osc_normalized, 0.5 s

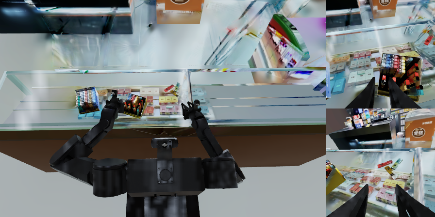R 476 -146 134, 90 39 -20, 34 -91 -22, 41. L 490 244 169, 83 -18 -52, -21 -98 0, 21. Camera -146 20 1181, 49 -2 -87, -3 -100 1

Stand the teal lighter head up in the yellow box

[0.000, 0.000, 0.000, 0.000, 0.000, 0.000, 0.17, 0.045, 0.144, 0.037, -0.011, -0.013, 0.060, 0.57]
